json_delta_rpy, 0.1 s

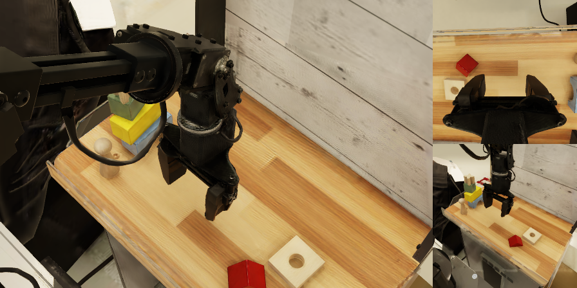R 232 32 85, -16 -8 -98, 3 100 -8, 56. Camera 36 -185 591, 41 39 -83, 69 -72 0

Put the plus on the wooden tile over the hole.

{"arm": {"position": {"x": 1.6, "y": 7.4, "z": 9.3}, "rotation": {"roll": 0.2, "pitch": -0.3, "yaw": -0.2}, "grip": 0.77}}
